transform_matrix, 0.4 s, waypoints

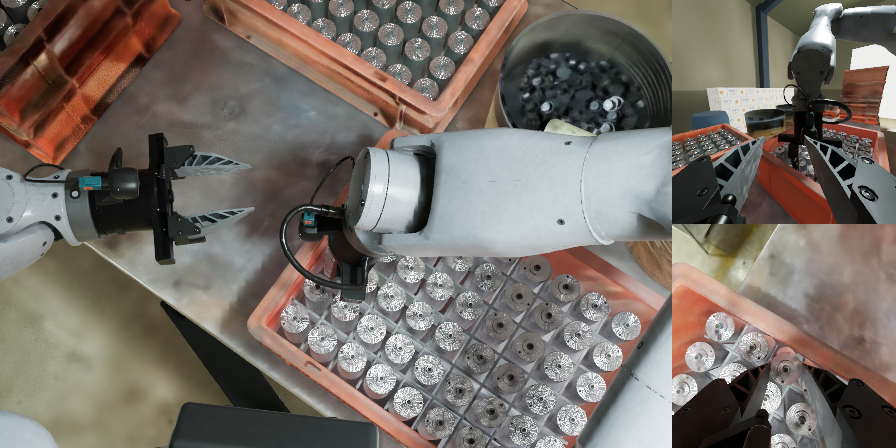R 299 -9 100, -1 25 -97, 100 2 0, 32. L 326 97 238, 24 -97 -1, -97 -24 0, 47. Camera 69 -32 999, 29 3 -96, 11 -99 0
right matrix: -0.023 1.000 -0.005 0.299 0.969 0.023 0.248 -0.009 0.248 0.001 -0.969 0.100; gripper: 0.032
left matrix: -0.001 -0.970 0.242 0.326 -0.008 -0.242 -0.970 0.097 1.000 -0.003 -0.008 0.238; gripper: 0.047

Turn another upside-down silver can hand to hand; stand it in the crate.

right matrix: -0.026 1.000 -0.007 0.298 0.969 0.027 0.247 -0.008 0.247 -0.001 -0.969 0.093; gripper: 0.020
left matrix: 0.003 -0.972 0.236 0.326 -0.009 -0.236 -0.972 0.097 1.000 0.001 -0.010 0.238; gripper: 0.048
